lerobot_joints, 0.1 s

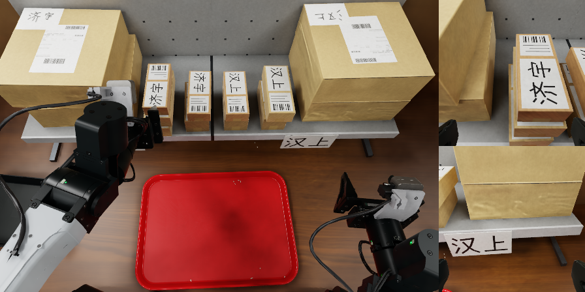R joints -28 22 21 -11 -23 -6, 250 -304 253, 97 -7 -21, -7 -100 0, 92. L joints -18 69 57 -16 -19 -10, 380 175 297, 90 2 -44, 4 -100 2, 84. Camera 51 0 784, 46 -1 -89, 1 -100 1
{"right_j1.pos": -28.4, "right_j2.pos": 22.4, "right_j3.pos": 21.3, "right_j4.pos": -11.4, "right_j5.pos": -23.0, "right_j6.pos": -5.8, "right_grip.pos": 99, "left_j1.pos": -17.8, "left_j2.pos": 68.9, "left_j3.pos": 57.4, "left_j4.pos": -16.2, "left_j5.pos": -18.8, "left_j6.pos": -10.3, "left_grip.pos": 90}

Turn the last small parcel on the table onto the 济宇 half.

{"right_j1.pos": -28.4, "right_j2.pos": 22.4, "right_j3.pos": 21.3, "right_j4.pos": -11.4, "right_j5.pos": -23.0, "right_j6.pos": -5.8, "right_grip.pos": 100, "left_j1.pos": -2.0, "left_j2.pos": 47.9, "left_j3.pos": 42.7, "left_j4.pos": -17.0, "left_j5.pos": -0.4, "left_j6.pos": -3.1, "left_grip.pos": 100}
